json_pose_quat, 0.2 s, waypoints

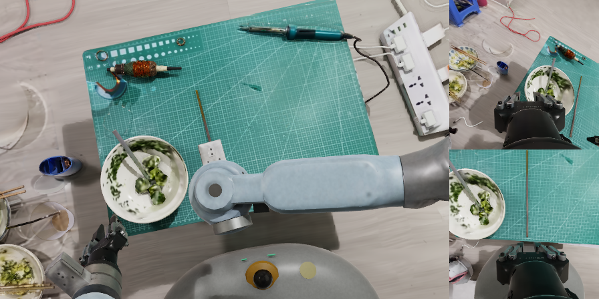R 309 43 98, -10 0 -99, 8 -100 0, 27. L 316 277 127, 46 5 -89, 49 -85 20, 33. Camera 347 39 1149, 7 -1 -100, -18 -98 0
{"right": {"position": [0.309, 0.043, 0.098], "rotation": [0.000, 0.998, 0.042, -0.051], "gripper": 0.027}, "left": {"position": [0.316, 0.277, 0.127], "rotation": [0.041, 0.932, 0.274, 0.234], "gripper": 0.033}}

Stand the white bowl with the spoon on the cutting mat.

{"right": {"position": [0.312, 0.043, 0.103], "rotation": [-0.001, 0.998, 0.040, -0.048], "gripper": 0.026}, "left": {"position": [0.315, 0.277, 0.131], "rotation": [0.041, 0.932, 0.274, 0.235], "gripper": 0.034}}
